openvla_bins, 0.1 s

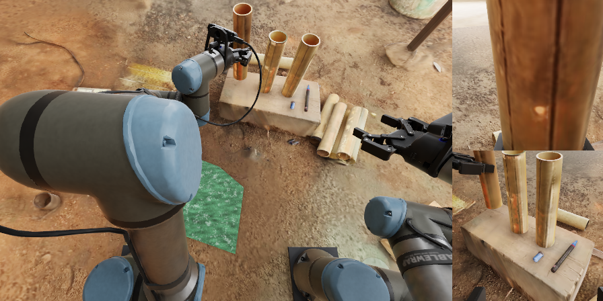R 362 -68 519, -37 -52 77, 91 -38 18, 88. L 54 -360 705, 52 -59 62, 84 49 -25, 55. Camera 818, 0 -41 -91

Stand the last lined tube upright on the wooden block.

128 128 128 128 128 128 255 130 130 130 130 128 129 44
